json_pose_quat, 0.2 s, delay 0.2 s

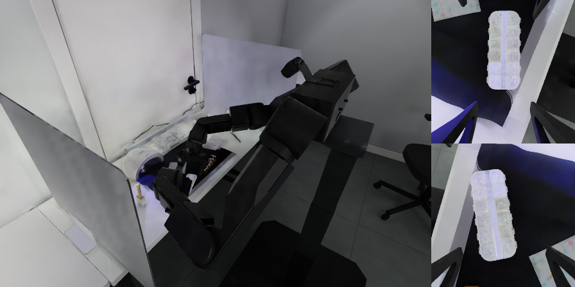R 451 110 41, -8 50 -86, 97 24 4, 99. L 391 238 55, 19 -45 -88, -92 -38 0, 62. Camera -128 712 760, 48 -67 -56, -81 -58 0
{"right": {"position": [0.451, 0.110, 0.041], "rotation": [0.191, -0.592, -0.762, -0.177], "gripper": 0.099}, "left": {"position": [0.391, 0.238, 0.055], "rotation": [0.137, 0.806, -0.537, 0.209], "gripper": 0.062}}

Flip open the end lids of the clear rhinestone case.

{"right": {"position": [0.445, 0.119, 0.052], "rotation": [0.209, -0.670, -0.656, -0.277], "gripper": 0.100}}
